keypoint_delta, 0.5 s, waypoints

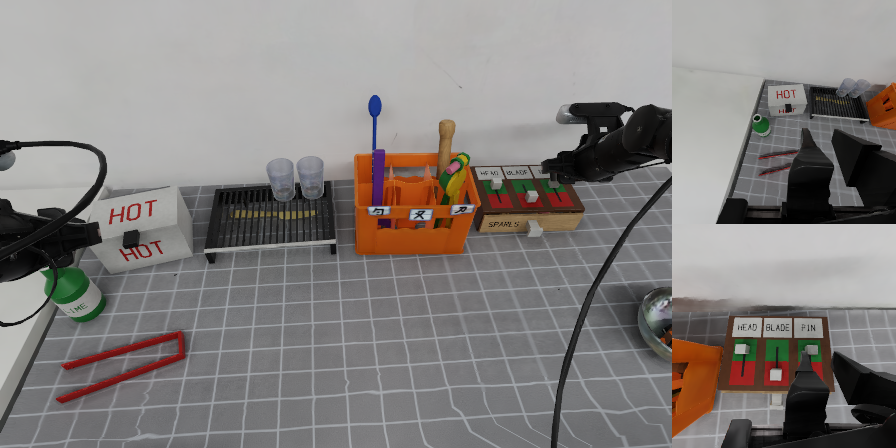R 392 489 539, 0 82 57, 100 0 0, 34. L -300 312 273, -9 67 74, 99 0 12, 30. Camera 589, -3 75 66, 100 3 0

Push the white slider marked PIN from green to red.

R499528519496500501505499501 L500500500505500500496500499
